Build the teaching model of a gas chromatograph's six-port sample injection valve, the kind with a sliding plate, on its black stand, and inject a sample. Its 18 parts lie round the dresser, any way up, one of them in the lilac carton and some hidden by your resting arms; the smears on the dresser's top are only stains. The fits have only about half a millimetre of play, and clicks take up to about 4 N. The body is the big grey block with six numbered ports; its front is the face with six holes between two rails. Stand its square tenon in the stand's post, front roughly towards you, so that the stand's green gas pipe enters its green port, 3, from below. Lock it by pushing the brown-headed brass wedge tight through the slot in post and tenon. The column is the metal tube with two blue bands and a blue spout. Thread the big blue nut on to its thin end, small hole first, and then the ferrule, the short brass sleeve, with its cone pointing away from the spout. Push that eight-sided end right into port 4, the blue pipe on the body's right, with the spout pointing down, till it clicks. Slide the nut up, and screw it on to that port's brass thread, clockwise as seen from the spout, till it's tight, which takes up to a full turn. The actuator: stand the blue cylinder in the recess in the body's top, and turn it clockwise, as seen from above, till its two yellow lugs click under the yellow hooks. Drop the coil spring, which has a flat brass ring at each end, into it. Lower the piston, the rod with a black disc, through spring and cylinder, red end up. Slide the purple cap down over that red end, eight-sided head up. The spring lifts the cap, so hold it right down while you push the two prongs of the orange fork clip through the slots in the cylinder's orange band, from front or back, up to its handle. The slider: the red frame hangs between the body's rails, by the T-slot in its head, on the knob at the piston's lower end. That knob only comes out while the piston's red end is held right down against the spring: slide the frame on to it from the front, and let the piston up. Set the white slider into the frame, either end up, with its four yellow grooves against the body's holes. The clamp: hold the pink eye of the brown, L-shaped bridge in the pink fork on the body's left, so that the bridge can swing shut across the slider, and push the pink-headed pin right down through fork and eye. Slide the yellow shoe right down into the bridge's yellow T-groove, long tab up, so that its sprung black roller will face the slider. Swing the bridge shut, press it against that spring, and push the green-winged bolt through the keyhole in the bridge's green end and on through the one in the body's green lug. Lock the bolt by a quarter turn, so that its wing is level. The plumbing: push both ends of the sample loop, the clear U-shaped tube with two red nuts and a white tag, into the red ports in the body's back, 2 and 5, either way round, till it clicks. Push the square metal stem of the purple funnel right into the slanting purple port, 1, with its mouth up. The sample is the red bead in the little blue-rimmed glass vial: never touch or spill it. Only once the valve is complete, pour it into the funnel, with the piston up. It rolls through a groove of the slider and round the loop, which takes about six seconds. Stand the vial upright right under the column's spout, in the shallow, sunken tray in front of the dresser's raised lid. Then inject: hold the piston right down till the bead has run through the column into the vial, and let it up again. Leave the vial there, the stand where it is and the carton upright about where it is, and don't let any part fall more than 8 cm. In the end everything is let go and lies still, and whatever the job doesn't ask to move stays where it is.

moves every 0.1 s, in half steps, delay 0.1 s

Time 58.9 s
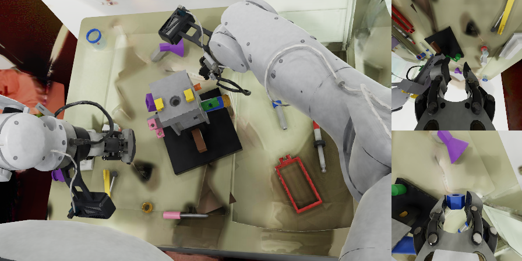C566 R460701363460586531561499579043e528619283 L424677310529593523404527512027e364551299

hold
hold
hold
L472476504502500501500
L443452511504502501500
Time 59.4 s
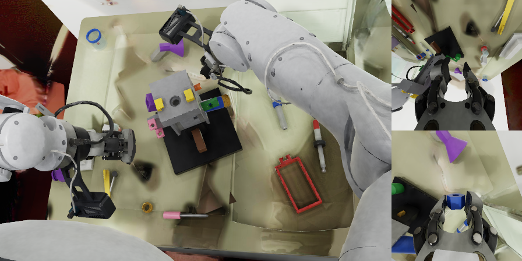C566 R461701363460586532560499580043e528618283 L423677310529593523404527513027e364550298

L459464510
L486488505
hold
hold
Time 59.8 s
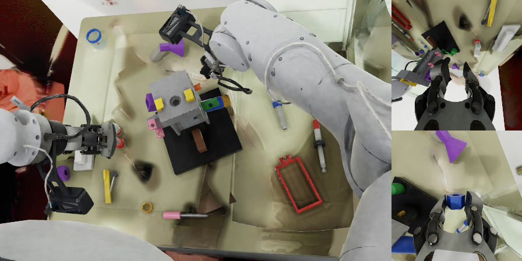C566 R461701363460586532560498580043e528618283 L417671312529592525404526514027e358545293

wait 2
L484498505502500501500
L471496513500498503500
L467494518
L473494520503498502500
L478496516
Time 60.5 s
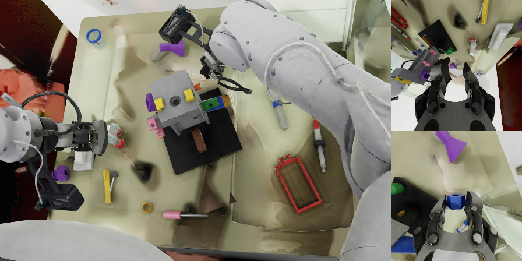C566 R461701363460586532560498580043e528618283 L412671314528593525404525513027e356543291

L482498512
L485498511502498501500
L485498511
L485496511
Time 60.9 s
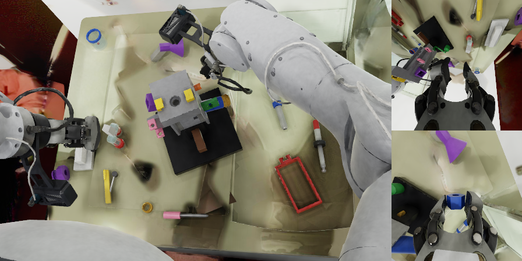C566 R461701363460586532560498580043e528618283 L409670316527593526404524513027e355542290

L485496511500500503500
L490498510
L495500506
L498500503
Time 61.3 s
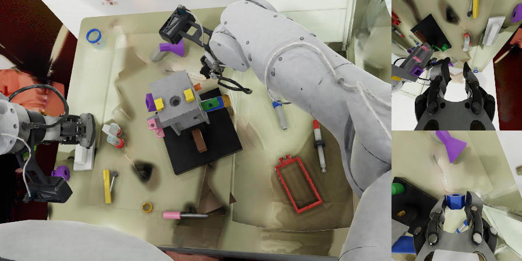C566 R461701363460586532560498580043e529617283 L407670317526593526404523513027e354541289

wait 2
R538470503496504495490
R574442504494506488490
R593422511495506486490
R593422508494504488490
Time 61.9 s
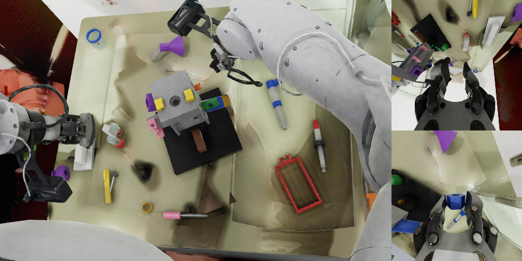C566 R470694363466589529562498578043e534614283 L407670317526593526404523513027e354541289

R586418500497496490490
R582414493501490496490
R551426478506480505490
R528438468511474513490
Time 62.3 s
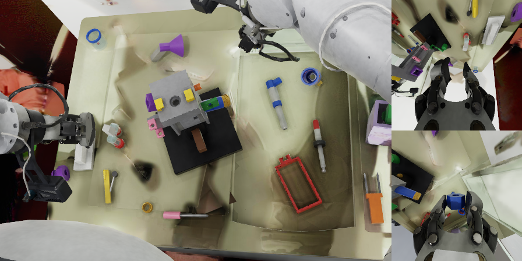C566 R486679361469591526558497582043e546605279 L407670317525593526403523513027e355541289

R512448449511470515490
R512450439513470517490
R517458436507480510490
R527468436503492502490
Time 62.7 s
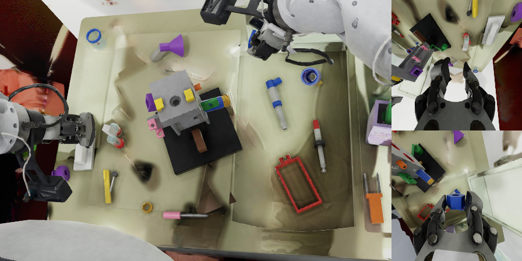C566 R488668351454585525540495591043e558602270 L407670317525593526403523513027e355541289

R525470434
R517480460500498500490
R510500458500496500490
R509516443497494500490
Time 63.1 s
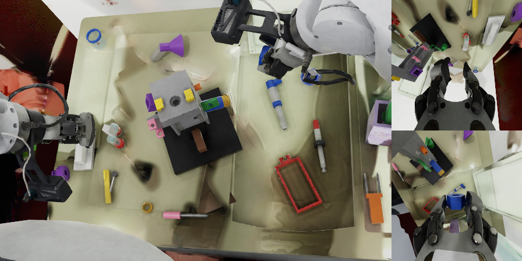C566 R492663340452585524537495593043e566599261 L407670317525593526403523513027e355541289

R511524427494494501490
R508518454
R503526458497496500490
R500538448497494500490
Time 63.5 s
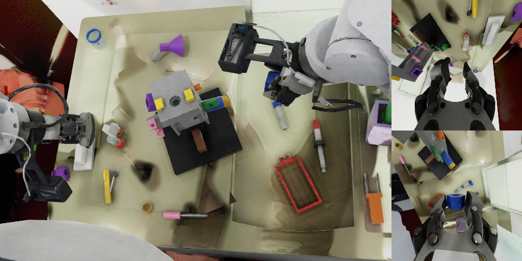C566 R493667330451585521534497594043e569599254 L407670317525593526403523513027e355541289

R501546437494492501490
R500532456496494499490
R500526466
R499524467497496500490
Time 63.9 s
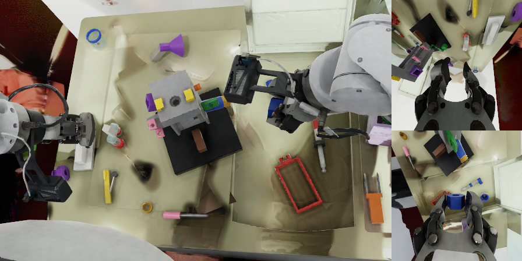C566 R493674321450585517530498595043e571600250 L407670317525593526403523513027e355541289

R500524466496496502490
R502520474
R500516480497498500490
R500514483
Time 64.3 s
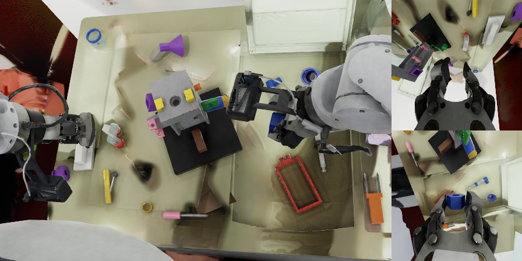C566 R493677315449585515529500596043e572601247 L407670317525593526403523513027e355541289

R501510486
R501510486498498499490
R498510486
R498512486
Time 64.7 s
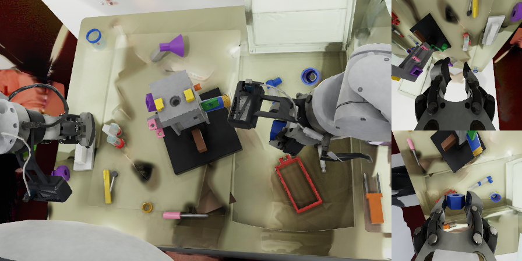C566 R493679313449585514528501596043e572601246 L407670317525593526403523513027e355541289

R500508490
R502504494
hold
hold
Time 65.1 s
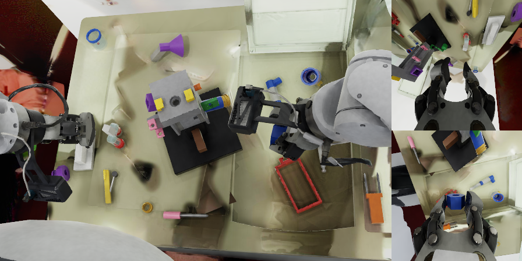C566 R493681311449585514528501596043e572602246 L407670317525593526403523513027e355541289

hold
R457508484502486504490e491516516
R366518450511464513490e470550538
R290512415515450523490e451580551
R310498412510458527490e452576539
R404494452504480515490e474540518
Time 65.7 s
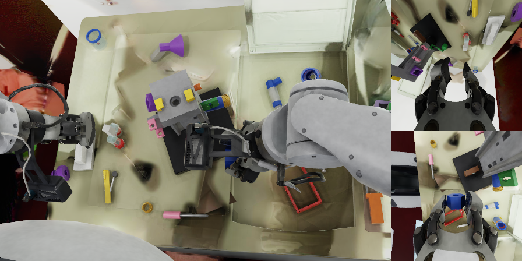C566 R467683301439579507505494600043e567610251 L407670317525593526403523513027e355541289

R477498488
hold
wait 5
R491530499498498496490
R482558494495496489490
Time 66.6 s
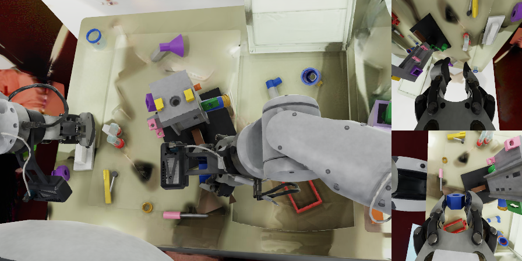C566 R459683298436577505499493600043e564615254 L407670317525593526403523513027e355541289

R484550491496496492490
R481544492496496495490
R485550494496496492490
R484550491496496492490
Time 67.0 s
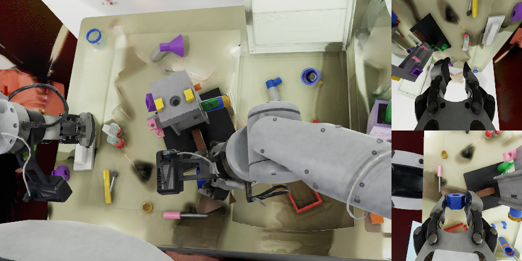C566 R457693297441580502497496600043e559619258 L407670317525593526403523513027e355541289

R489528495
R495524496497498498490
R498526499
R498528496
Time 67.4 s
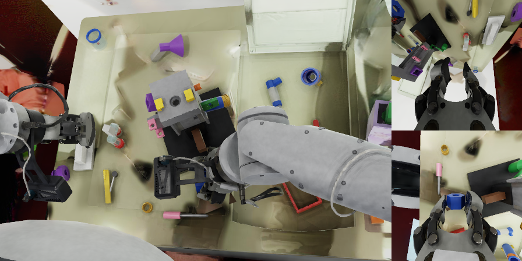C566 R455699296443582499495497600043e556622260 L407670317525593526403523513027e355541289

R498522496
R498520496500500497490
R498518499
R498516496
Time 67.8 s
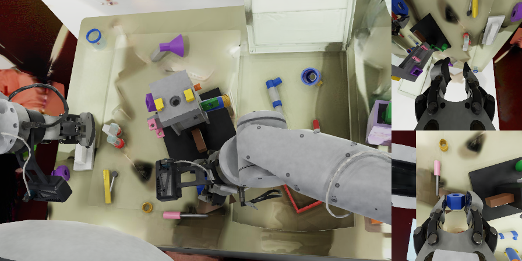C566 R454703296444583499495497600043e554623260 L407670317525593526403523513027e355541289

R500516497
R500514497
R498508499
hold
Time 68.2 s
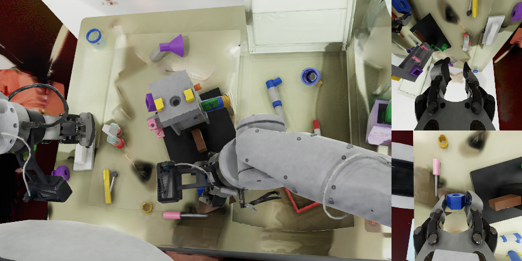C566 R454706296444583499495497600043e553624260 L407670317525593526403523513027e355541289

hold
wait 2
L517502490
L529504484500500497500
L535506476496502495500
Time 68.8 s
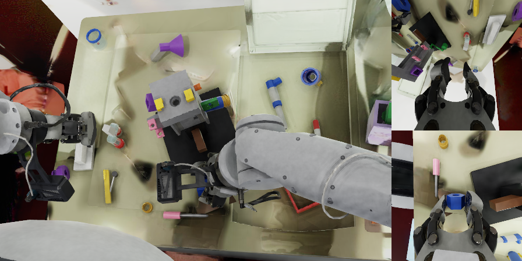C566 R454706296444583499495498600043e553625260 L408670317525593527403523512027e355542289

L527506480
L523504485
L519502487500502497500
L517502487
